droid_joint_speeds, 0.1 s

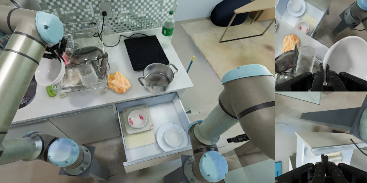R joints 7 -92 135 -102 -87 -106, 174 -523 43, -2 53 -85, -38 78 50, 0. L joints 80 -110 92 -75 -93 -59, 354 387 422, 3 -6 -100, -75 65 -6, 6. Camera -130 3 949, 55 3 -84, 8 -100 2

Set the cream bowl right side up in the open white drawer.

[0.00, 0.00, 0.00, 0.00, 0.00, 0.00, 1.00, -0.89, 0.21, 0.29, -0.38, 0.01, -0.81, 1.00]
